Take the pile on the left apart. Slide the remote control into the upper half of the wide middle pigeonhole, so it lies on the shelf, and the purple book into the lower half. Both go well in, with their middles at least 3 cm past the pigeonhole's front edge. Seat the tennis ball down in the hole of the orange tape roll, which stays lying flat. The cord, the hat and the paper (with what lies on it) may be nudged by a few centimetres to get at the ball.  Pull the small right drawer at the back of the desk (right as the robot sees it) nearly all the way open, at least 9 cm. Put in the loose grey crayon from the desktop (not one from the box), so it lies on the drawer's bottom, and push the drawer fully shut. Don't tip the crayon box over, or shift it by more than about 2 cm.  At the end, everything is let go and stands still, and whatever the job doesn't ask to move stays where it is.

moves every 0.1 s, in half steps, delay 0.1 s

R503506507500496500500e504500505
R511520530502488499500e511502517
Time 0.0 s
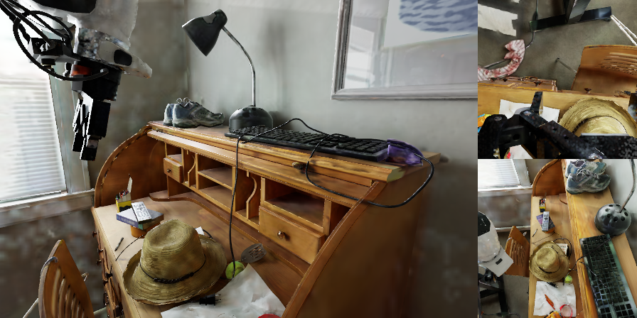C513 R427528363480596483435500576084e344455308

R521544567506474498500e524506536
R532574610511458496500e541512559
R539608650516442498500e560520580
R538640680520430501500e579530597
R531666704526420505500e597542605
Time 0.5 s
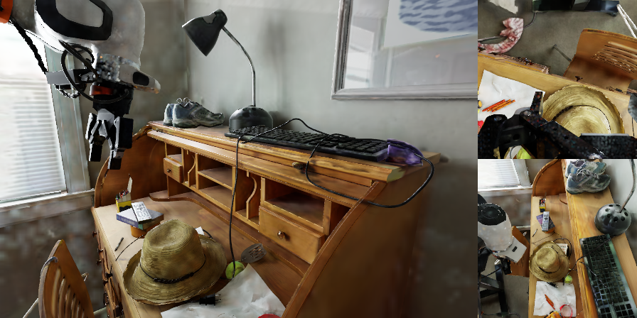C513 R430539379486598484420498559084e348457315

R517684722533412507500e609558609
R514630663526436507500e585548579
R500632671531436510500e590558575
R485632689542430510500e595568571
R463642721555422511500e606584571
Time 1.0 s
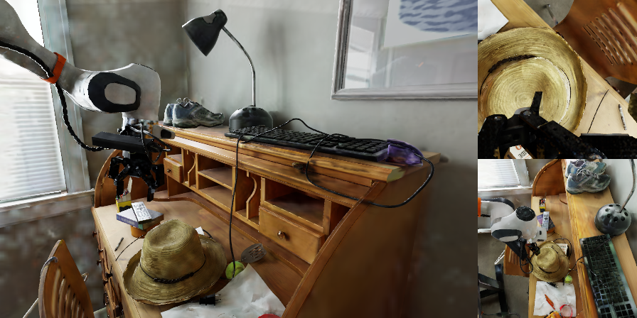C513 R429570413488599495402489515084e363465331

R441646736562424513500e613598569
R457602672547448512500e589580550
R457582664551454511500e588584540
R458560663557458509500e584586530
R453542671565458508500e584590524
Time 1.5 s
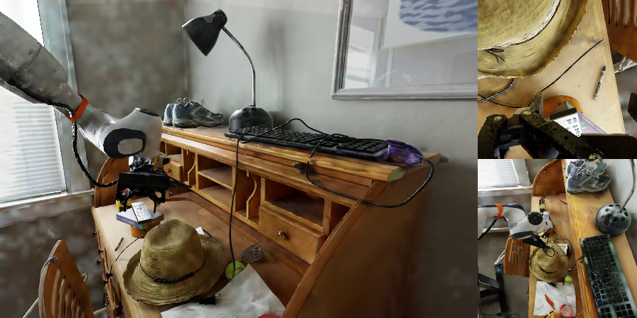C513 R416594447479596519406485470084e378478341

R452530663564466506500e579592522
R464516644558474506500e570588516
R481504614548482503500e557574511
R496496581536490504500e543556505
R506490551522494502500e529536502
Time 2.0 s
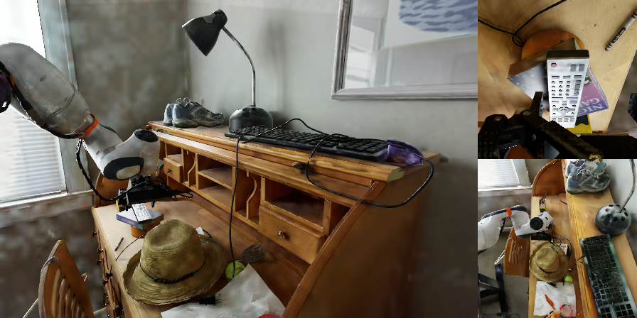C513 R406600471471585544414496450084e389491345

R512488532513498501500
R512486521511498500500
R511486517509498501500
R508488516506498500500
R507490514506500500500
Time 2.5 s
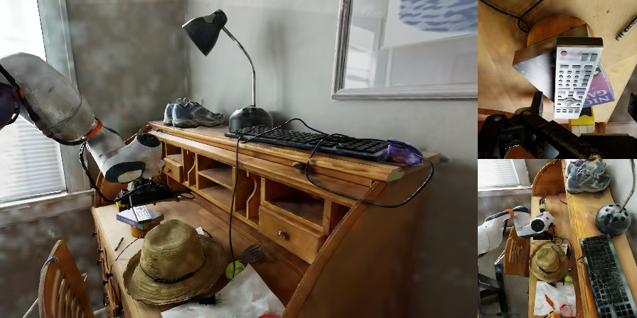C513 R406600475469582548415499448084e391494345

R507492512
R503496507
R501500504
hold
hold
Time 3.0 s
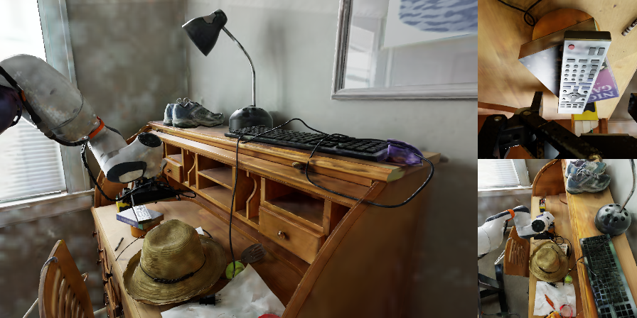C513 R407599476470581550415500448084e392495345

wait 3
R498518501
R496536501
R494550502500500500493
R494556502500500500493
R495554504499500498495
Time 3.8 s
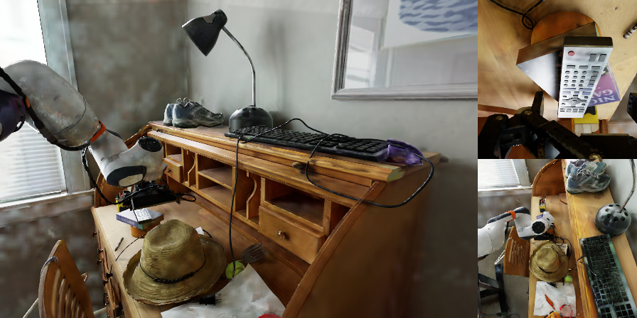C513 R407602476469580551414499448079e393497345

R498544505
R500534504
R502528506
R504526505496498495500
R504528505496498495500
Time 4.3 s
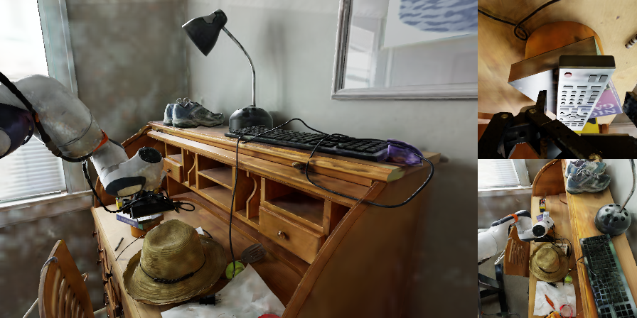C513 R406608477468579552414499449077e395501346

R505530502496498495500
R505528502495498493500
R505522502495498493500
R505516502495498493500
R505512502497498493500
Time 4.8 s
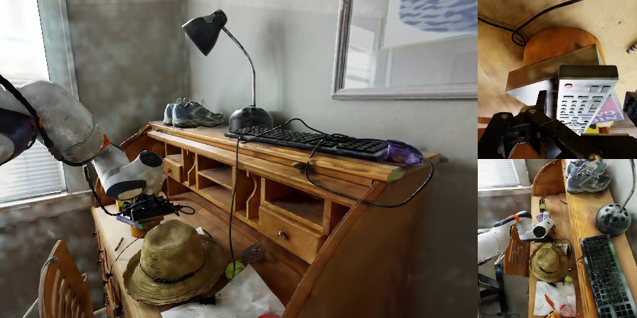C513 R405611477467579552414498448077e395503347

R507510502497498493500
R506512500495500493500
R506510500496500495500
R504506500
hold
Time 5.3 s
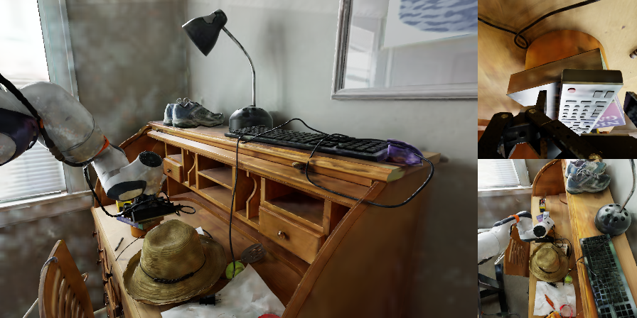C513 R406613477469580551415500447077e395504348

hold
hold
hold
hold
R497498497
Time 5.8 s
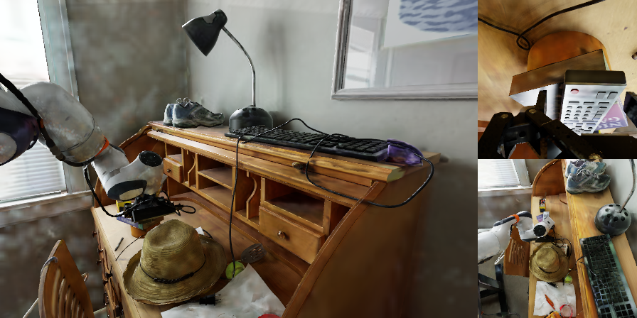C513 R406613478469581550415500448077e394504349

R497498497
hold
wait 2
R497500497500498500460
R499502496500498500460
R497502497500498500460
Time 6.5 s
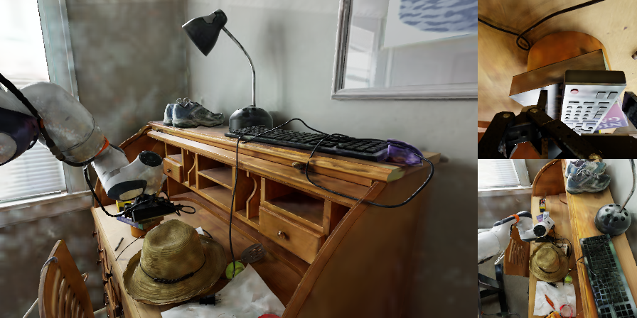C513 R406613477469581550414500448070e394504349

R497502497500500500465
R497502497500500500474
R496504495500498500481
R496504495500498500481
R496504495500498500481
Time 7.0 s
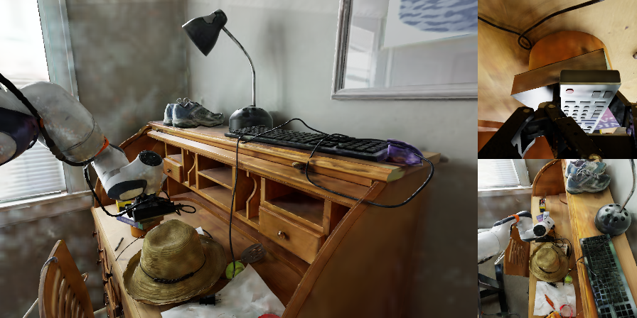C513 R407613478470581550414500448050e394503349

R496476495497506499490
R496450495495514498490
R500410494490526495490
R504376492486536492490
R511370483484544491490
R518374474482550492490
R523396464483554496490
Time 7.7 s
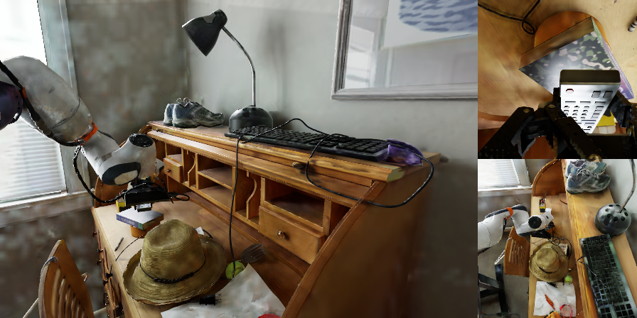C513 R407599478479584550407498464050e387493348

R529416457484556497490
R530428455485556499490
R529434457487556499490
R525434459487556499490
R523434459485556499490
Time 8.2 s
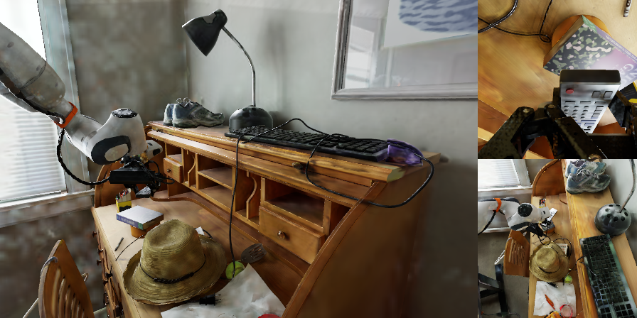C513 R412586473496589545400497497050e374479347

R521434460485556499490
R523434459485554499490
R524440461489554498490
R525446463492554496490
R526460467500554494490
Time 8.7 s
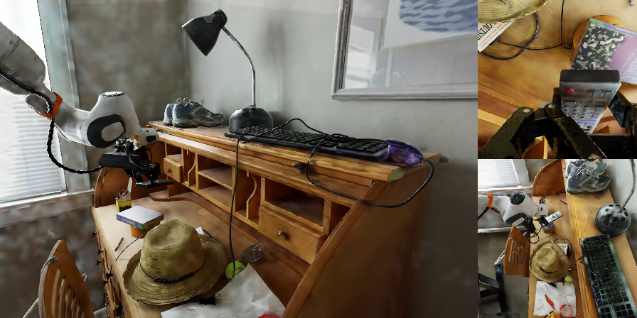C513 R418575468512592537405500531050e364473346

R526470471504554492490
R528478477508552488490
R528482483514550486490
R529484485517550483490
R527484486518550485490
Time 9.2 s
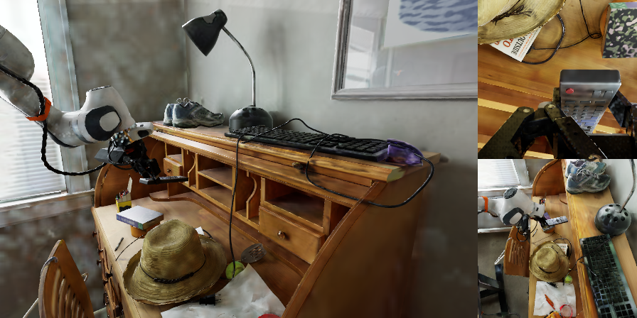C513 R425571464530590532421505561050e359470345

R527482486518548485490
R527480488520548484490
R528480489519548482490
R526482490518544485490
R519486495513534489490
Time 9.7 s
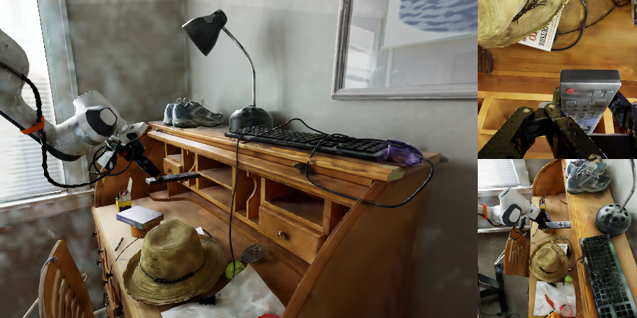C513 R431569461550582529444505583050e355470347

R518490496509530490490
R519492495507528491490
R523494498507528489490
R522494500505524490490
R521494505505522490490
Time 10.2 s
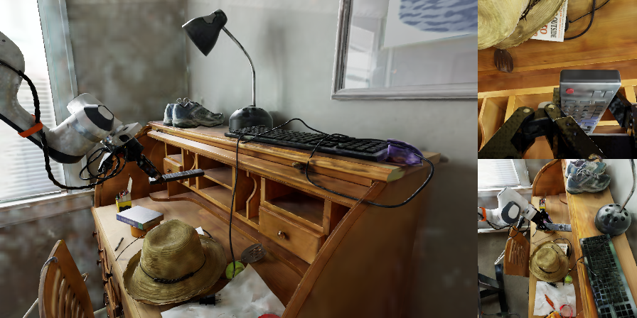C513 R434568459559577525461501592050e352470348

R522492509505522490490
R521494511503516490490
R518494515501512491490
R515496516500506494490
R512496515498504494490
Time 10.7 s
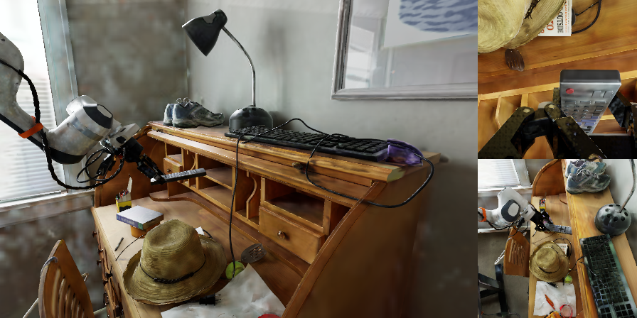C513 R436567458563575521470498595050e351470349

R512496515498502494490
R512496515498502494490
R509496514
R506498511
R502500506
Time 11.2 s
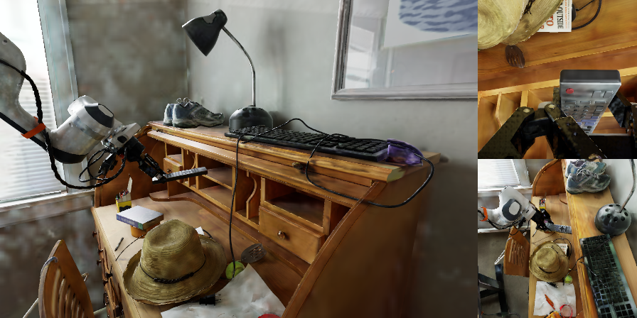C513 R437567459565573520471499596050e351471350

hold
hold
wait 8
R524500506
R548500514
R577502523499500498490
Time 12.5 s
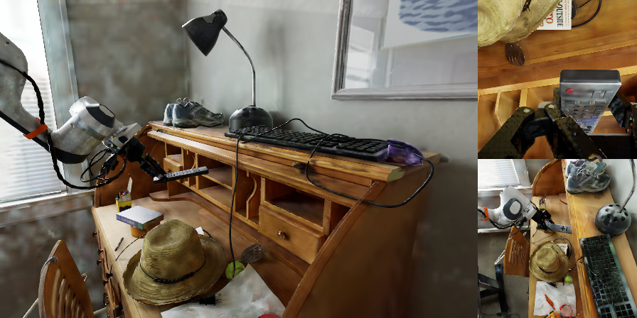C513 R438566460566573520471500596050e351472351

R595506533
R591514538499498498490
R592518547
R592522553502494499490
R581520551502494499490
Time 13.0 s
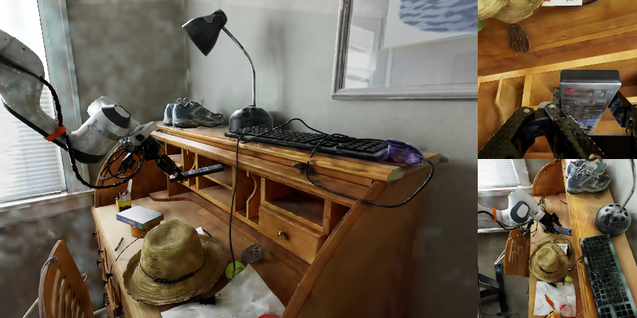C513 R453565462568571517474502596050e355477356

R583524550503494501490
R585528549503494501490
R580530547503494503490
R577532546503494503490
R555526537503494503490
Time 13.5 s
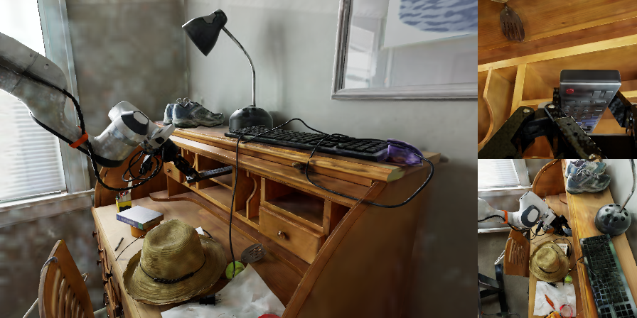C513 R466568466569571517474502596050e362485361

R535520532503494503490
R521514526503494503490
R510508522503494503490
R506506517503496503534
R507508512503496503534
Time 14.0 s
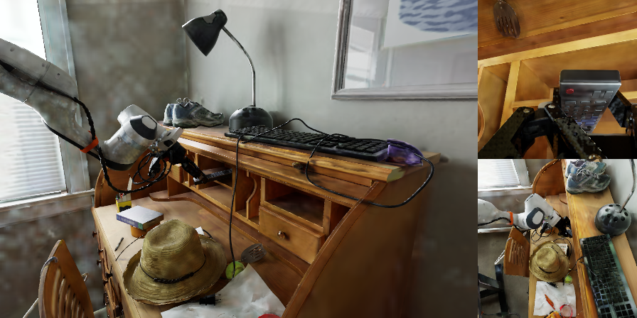C513 R470570469569570518473502596050e365490364

R506508511503496503534
R505512507501496504526
R500514517503490501517
R493514528504484499508
R485512544504476494500
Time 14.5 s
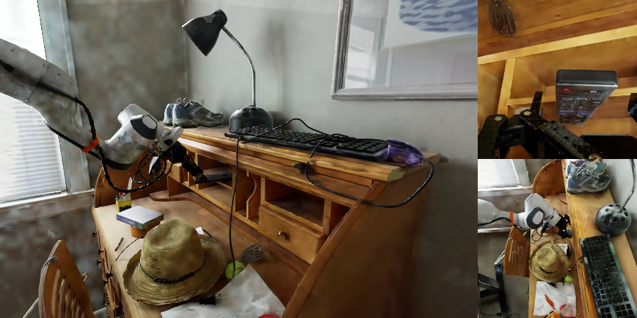C513 R470569471569570520471501596084e365491364

R477512553505468490500
R479510557505464485500
R482510554505466485500
R490508542504472488500
R496506536504474488500
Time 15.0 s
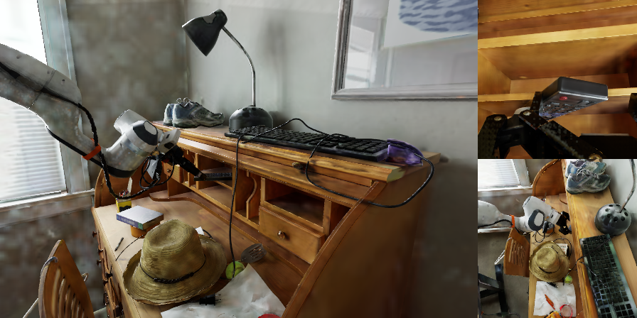C513 R466570481567565536453499588084e366493365

R500504534502478489500
R502504529503480490500
R503504526503482490500
R504506522504484492500
R506506521502484493500
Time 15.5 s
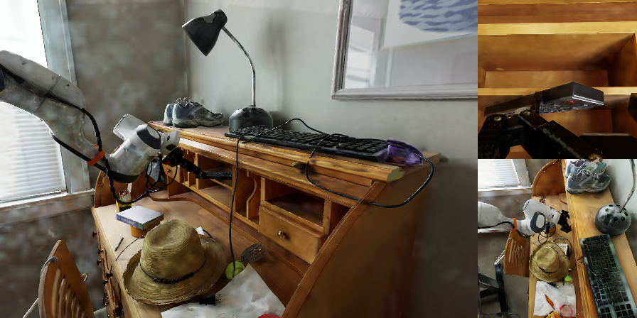C513 R465570486565561546443499582084e367495367

R506506521502484493500
R507506519502486493500
R506508515502490495500
R505508509500494496500
R505508507
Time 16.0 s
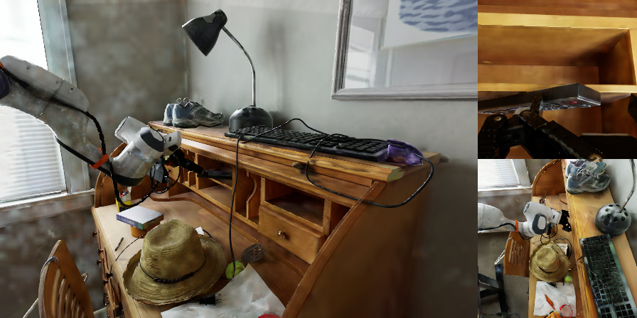C513 R465570489563558551438499578084e369498367

R504508505
R503506503
R505506502
R504504500
hold
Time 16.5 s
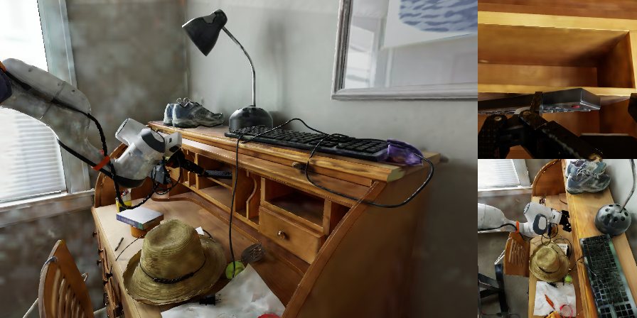C513 R465571489563558552436501577084e369499368

hold
hold
hold
hold
hold
hold
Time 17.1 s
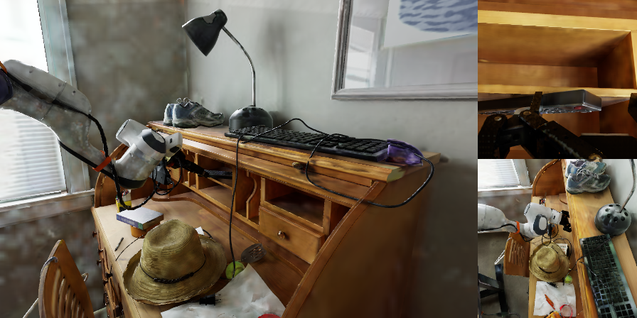C513 R465571490563557552436501577084e369499368

R475496486496506500500
R450492474490512497500
R423488460485516495500
R401488447481522494500
R400486437479524495500
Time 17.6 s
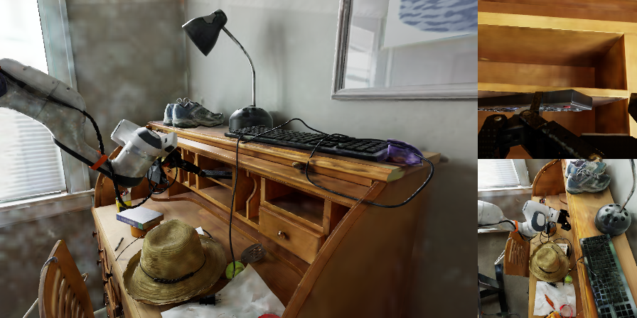C513 R461570490567556549438505579084e364497369

R397492430477520496500
R398500427475514496500
R406508426475510496500
R405516433471504496495
R401522441471500496495
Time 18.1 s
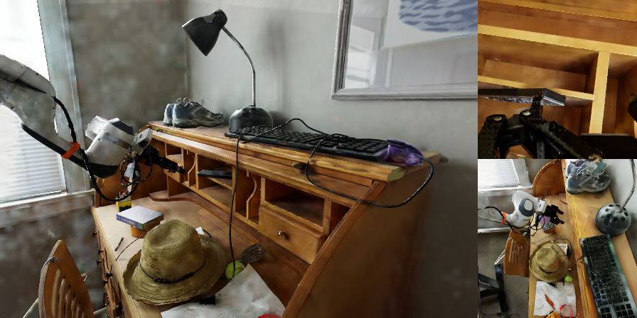C513 R444569486573556538445518581083e349489369

R404524448471498496500
R401526452468494495500
R399528452465490492500
R403526453466490494500
R401526454463490492495
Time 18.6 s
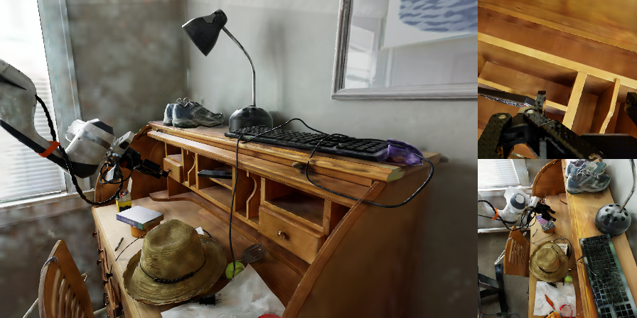C513 R428573484575557533443532576079e340485368

R398526455463490492495
R400524456466490494500
R397524458464488494500
R396524456463488492500
R402524455463488492500
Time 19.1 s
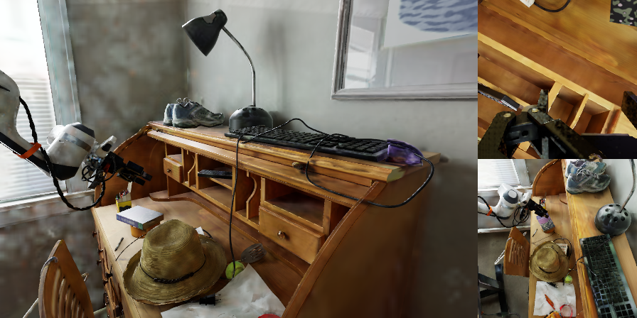C513 R411578484577557529440547565074e333484367

R400524454463488492495
R398524455463488492495
R404522455465488492500
R402522455463488492500
R400524456463488492500
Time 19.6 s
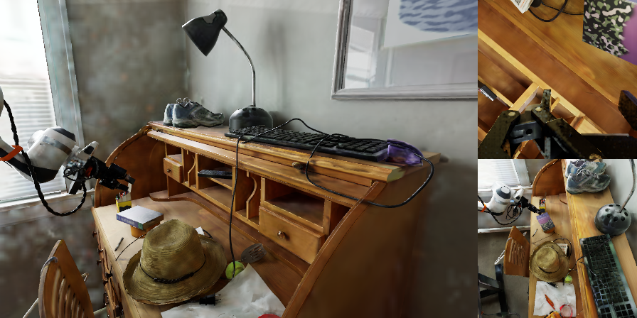C513 R395582483578556527439561551068e328484367

R405524457463488492500
R405528457463488492495
R404534459460488491495
R412536460460488491500
R422556469459484488500
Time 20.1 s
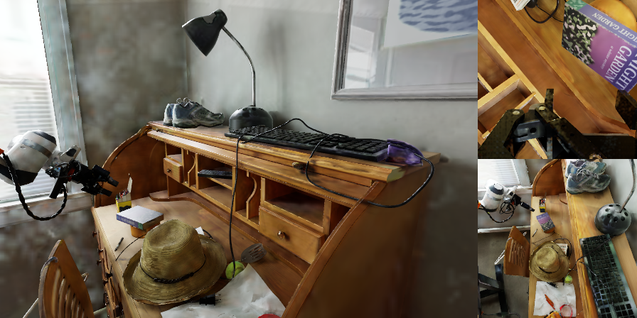C513 R378586482580555525439572534063e322485366

R435572480456478485500
R458562484465484485500
R478570498466480483500
R492570507467476480500
R497562510470478483500
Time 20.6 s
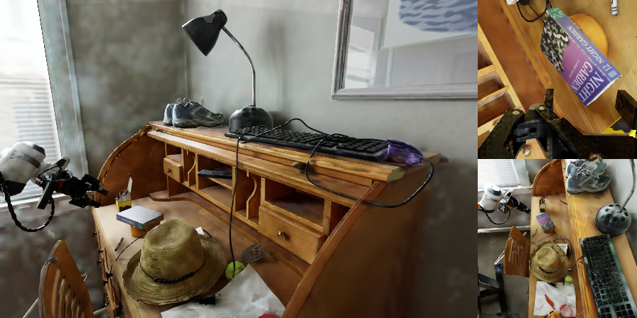C513 R369596481581553525442581513063e318490369

R498562511473478485500
R497558514474480488500
R499554513477480489500
R498548511480484492500
R498540507481486494500
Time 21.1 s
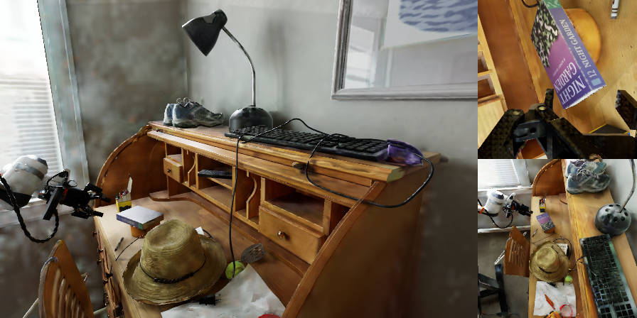C513 R369606484582549529450586496063e316498374

R497528503484490497500
R496524501486492497500
R496522500486492497500
R496524500486490497500
R496526500486490497500
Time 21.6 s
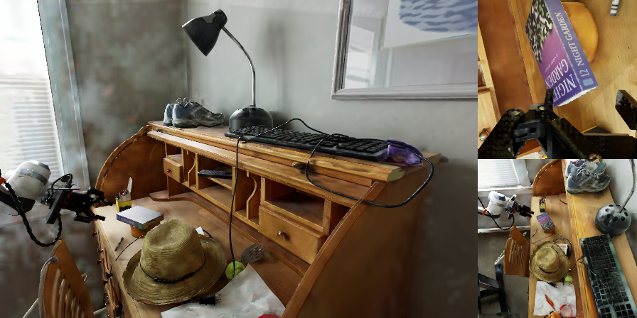C513 R370610486582548531453588490063e316501376

R497528499486492497500
R497522497489494498500
R497518497489496500500
R496512495491496499500
R496508495492498501500
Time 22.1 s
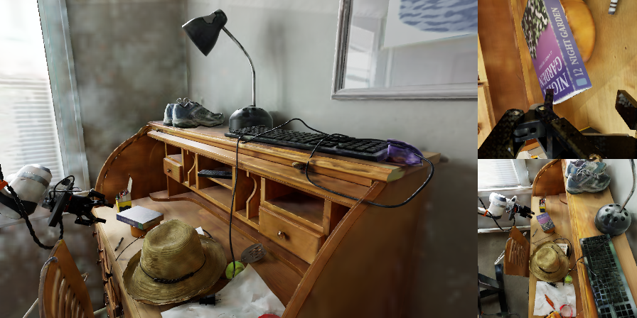C513 R370613486582547533455588486063e316503377

R495508493492498501500
R495508493492498501500
R495508491492498501500
R495508491494500502500
R497506493
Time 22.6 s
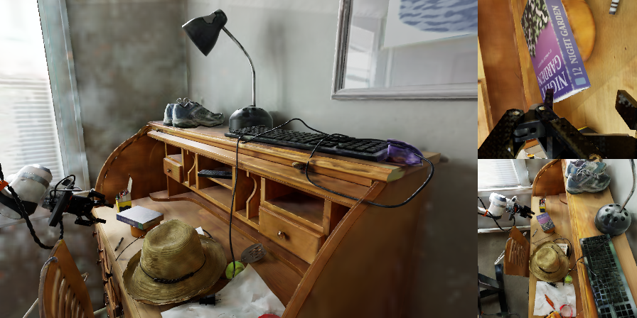C513 R370614487582547533456588483063e316504377

R498502494
R500500494
R500498494
R499498496
R499498496
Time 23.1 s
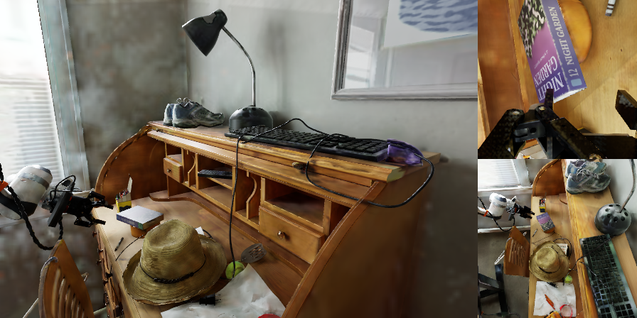C513 R370614486581548532455588482063e317504377

R499496496
R499496498
R501496497
R501496497
R501496497
R501496497
R518500504500502496500
R535504508502506493500
R535504508504506492500
R540508515504506488500
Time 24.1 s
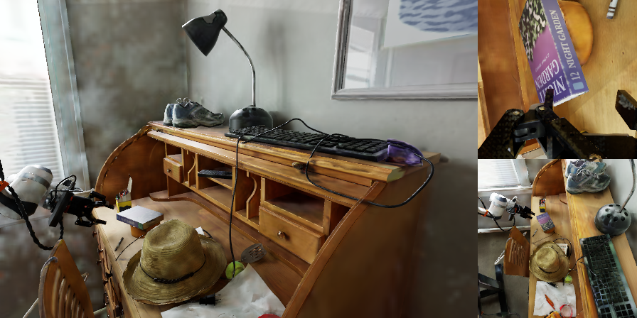C513 R371614486582548531455588483063e317504377

R537512520505504485500
R536516523505504485500
R533516526507502485500
R526514524506502487500
R524510525508500482500
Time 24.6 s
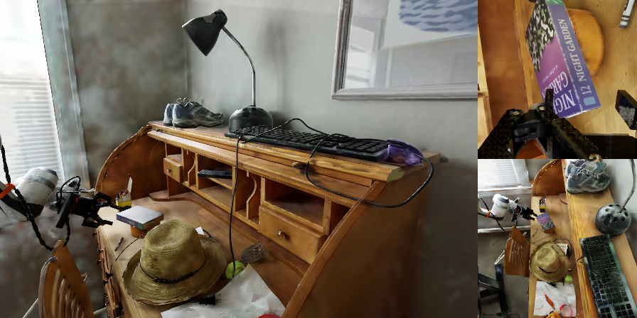C513 R377615486585545528458589484063e318507379

R522508524511500477500
R522508526514500474500
R519508527515498471500
R515506529515496471500
R508502527512494476500
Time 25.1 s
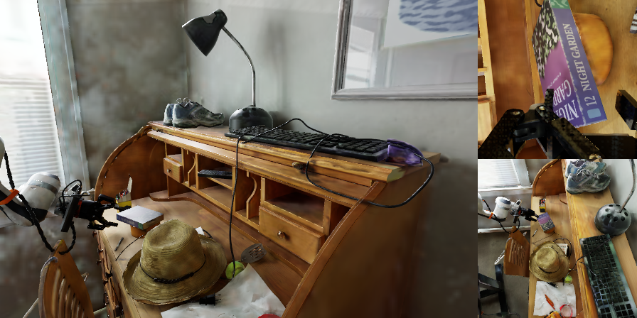C513 R382617486589537527465593487063e318512380

R502498527511494483500
R499494526510494486500
R500490523508494488500
R500492522508496488500
R499494520508496488500
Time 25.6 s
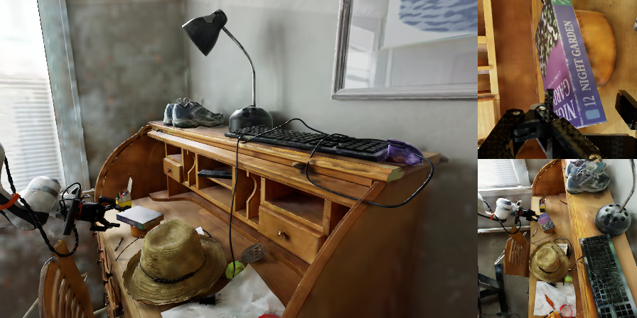C513 R382617488590533528470594488063e316516381

R497498516507496491500
R497502510504496494500
R500502504
hold
R504498500
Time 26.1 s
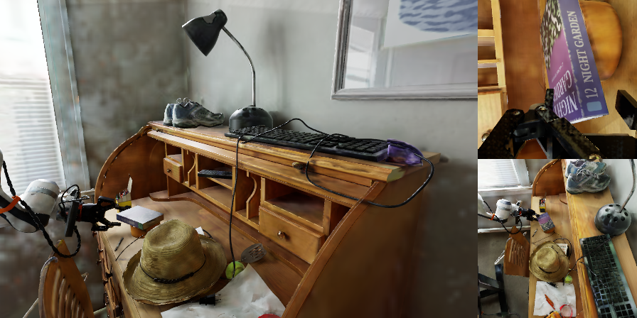C513 R382617490591527531474596491063e314519381

R504496499
hold
hold
hold
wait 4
R501500497499502503475
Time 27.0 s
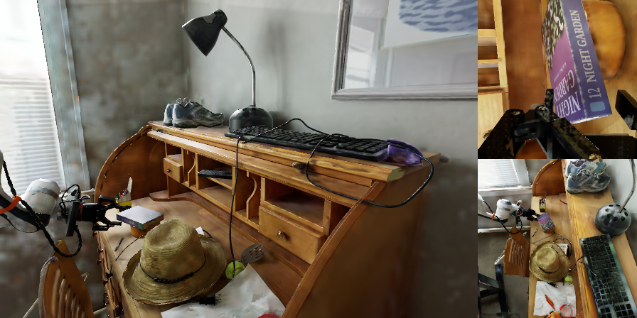C513 R382616490591527531475596491063e314519381

R504500499499502503475
R504500499499502503477
R501502497499500503486
R499488498499500503480
R499474498499500503484
